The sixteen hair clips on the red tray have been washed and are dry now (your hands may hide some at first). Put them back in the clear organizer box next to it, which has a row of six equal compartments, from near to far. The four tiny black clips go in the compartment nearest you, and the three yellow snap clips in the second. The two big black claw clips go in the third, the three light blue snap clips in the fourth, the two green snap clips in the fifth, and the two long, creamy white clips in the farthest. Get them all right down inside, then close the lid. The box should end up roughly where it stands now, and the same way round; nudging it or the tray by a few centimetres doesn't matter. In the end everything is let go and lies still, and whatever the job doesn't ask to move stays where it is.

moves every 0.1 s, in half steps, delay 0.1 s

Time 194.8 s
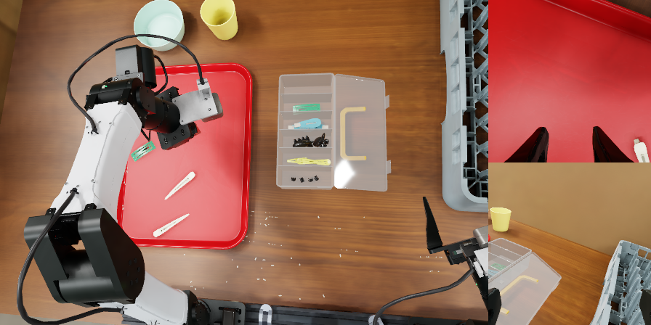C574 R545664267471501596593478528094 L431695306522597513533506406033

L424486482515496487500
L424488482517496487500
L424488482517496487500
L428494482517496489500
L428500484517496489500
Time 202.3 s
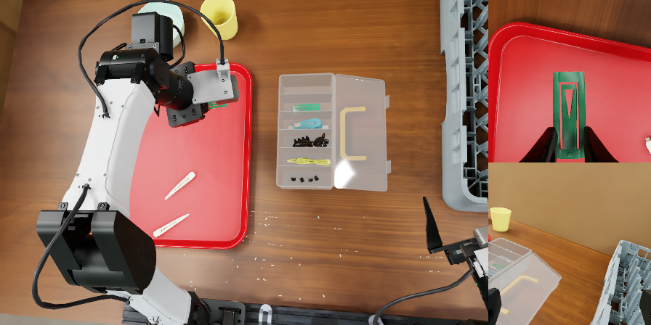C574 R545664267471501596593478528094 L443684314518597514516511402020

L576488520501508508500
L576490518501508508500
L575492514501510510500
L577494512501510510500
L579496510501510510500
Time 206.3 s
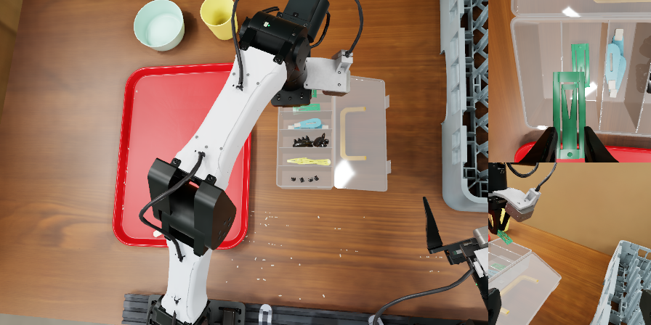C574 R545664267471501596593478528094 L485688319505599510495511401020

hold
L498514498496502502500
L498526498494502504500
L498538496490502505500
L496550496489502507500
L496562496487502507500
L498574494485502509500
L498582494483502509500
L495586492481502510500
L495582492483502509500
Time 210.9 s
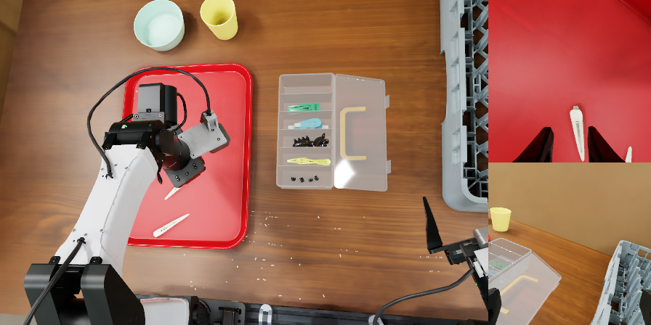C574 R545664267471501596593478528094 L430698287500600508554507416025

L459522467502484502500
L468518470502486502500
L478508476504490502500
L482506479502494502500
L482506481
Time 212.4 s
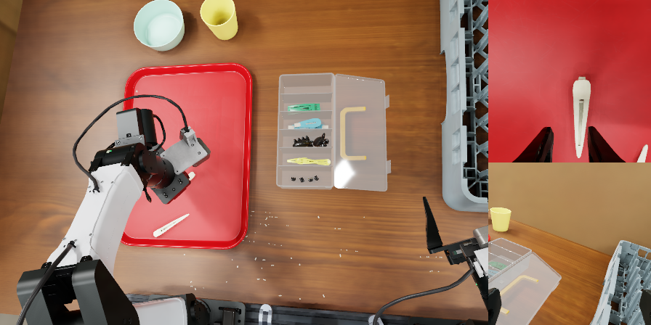C574 R545664267471501596593478528094 L420706281499600509564508423025

L495496492
L496498496
L498500496
hold
hold
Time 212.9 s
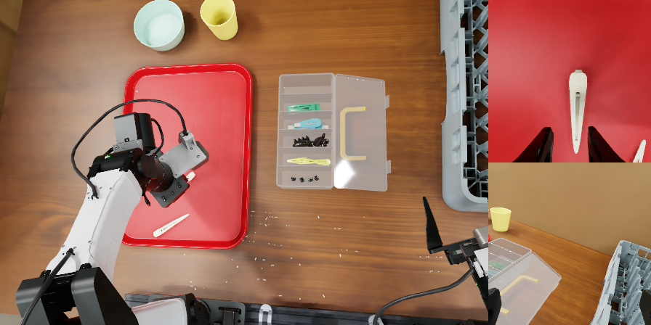C574 R544664267471501596593478528094 L420706280498600510564508423025

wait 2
L500512500496500500500
L500524498490502501500
L502536496486502499500
L502546496482502497500
L500542498482502499500
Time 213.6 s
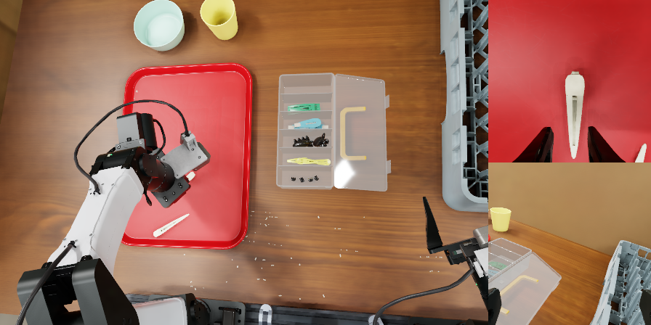C574 R544664267471501596593478528094 L420709279499600506564506423025

L500536502486502499500
L499520510492502501500
L499508514
L497502516500502500495
L497502516500502502495
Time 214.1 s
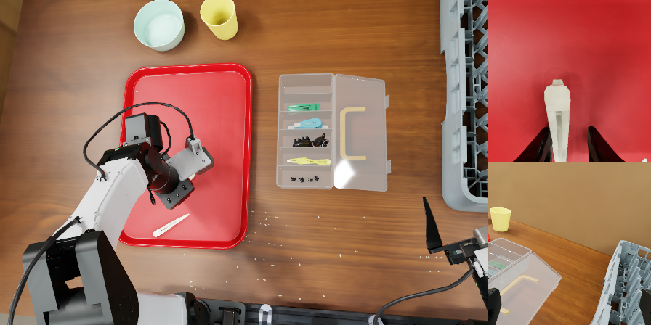C574 R544664267471501596593478528094 L420714277500600499563499422024

L497502516500500502494
L497502516500500500494
L499502512500500500494
L500502506498500500494
L500502502498500500495
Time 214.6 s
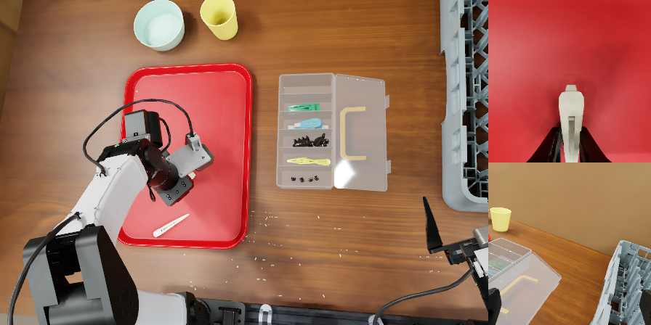C574 R544664267471501596593478528094 L420714279500600499563499422013

L500502500498500500495
L500502498498500500495
L500502498498500500495
L500502498500500500495
L500488498504500502507
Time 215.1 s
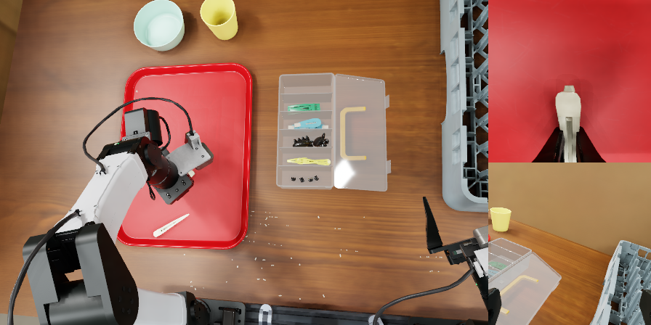C574 R544664267471501596593478528094 L420714280500600499563499422010

L502476498508500503500
L502450498518500505500
L500428500528500504500
L512418505522504502500
L525424506510508501500
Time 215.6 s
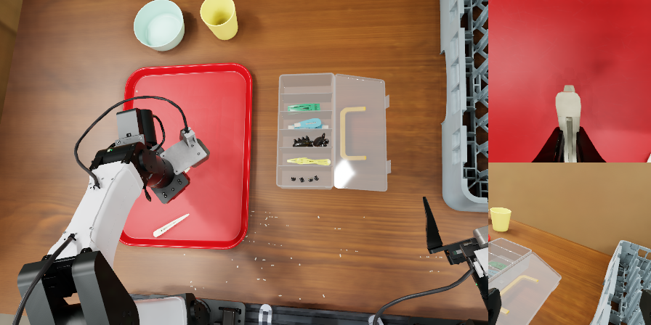C574 R544664267471501596593478528094 L419706281498600509563508423010

L540420527504516500500
L546402555510522501500
L553416566512522501500
L557444564508520499500
L561468555502520500500
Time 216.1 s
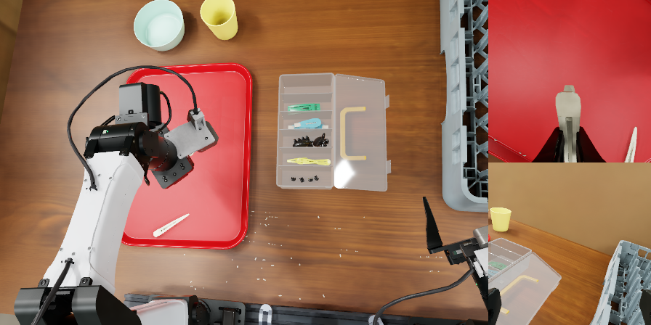C574 R544664267471501596593478528094 L428690289498599512552511415010

L560482553500520500500
L563486557502520500500
L563490557502520500500
L543492537502512500500
L543492537502512500500
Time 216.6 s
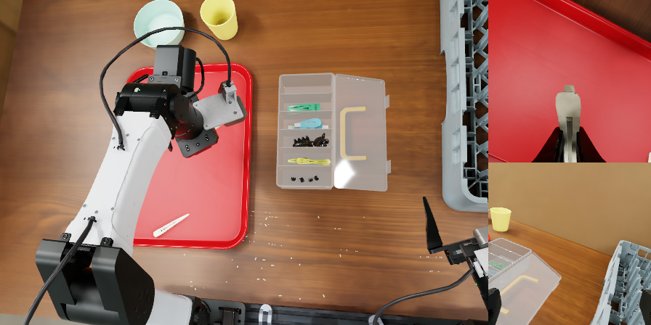C574 R544664267471501596593478528094 L441688301500599512539511409010

L548492544502516500500
L563494557502520500500
L545498535500516500500
L545496535500516500500
L549492542502518498500
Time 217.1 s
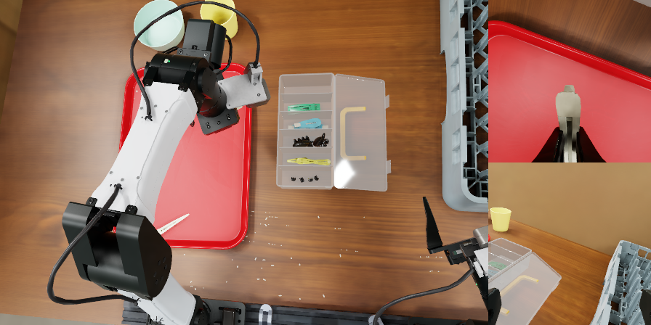C574 R544664267471501596593478528094 L450688310501599512530511405010

L565494557504522498500
L547498534500516498500
L551500530500516498500
L559498536500518498500
L576498546502522498500
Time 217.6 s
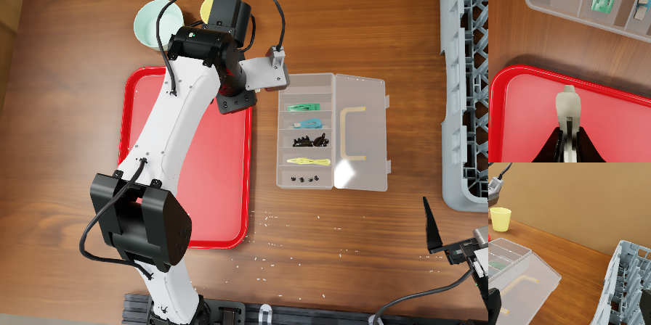C574 R544664267471501596593478528094 L460688320502599512520512403010

L556502528500518498500
L558506520500518498500
L566504519500520498500
L578506524502522496500
L579512512500522498500
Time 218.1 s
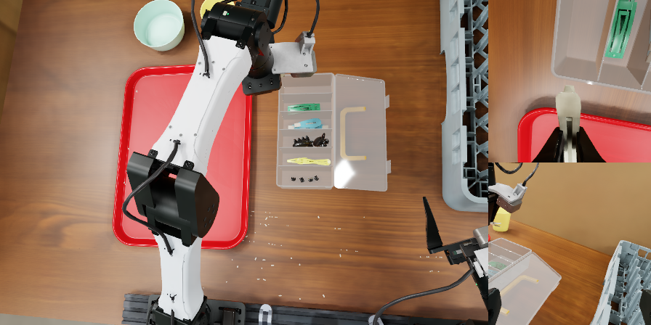C574 R544664267471501596593478528094 L474689328503599513507513401010

L568512503498518498500
L554508498500514496500
L546506498500512496500
L530502498500508496500
L528504496500506496500
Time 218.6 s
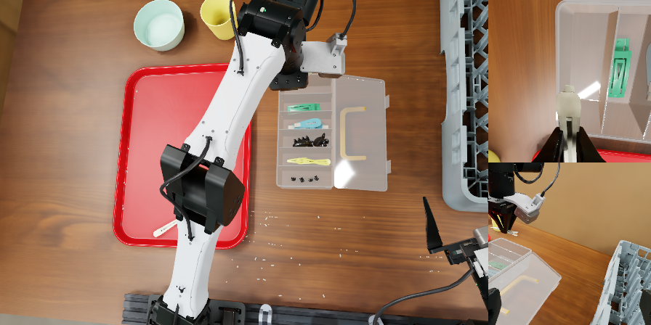C574 R544664267471501596593478528094 L484692329504599513498513401010

L526504494
L527506492
L530506494
L528506494
L526504494498502498500
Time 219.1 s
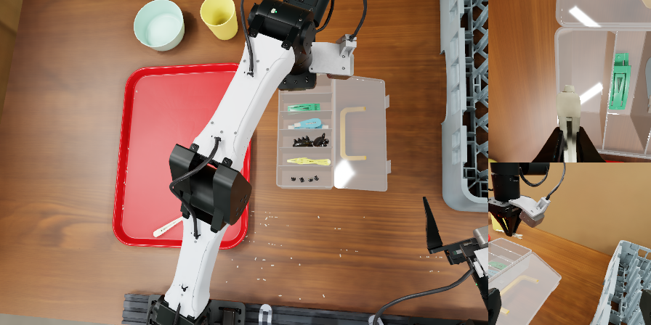C574 R544664267471501596593478528094 L488693329504599513496514401010

L522504494
L518502495
L512500495
L508500495
L508500495
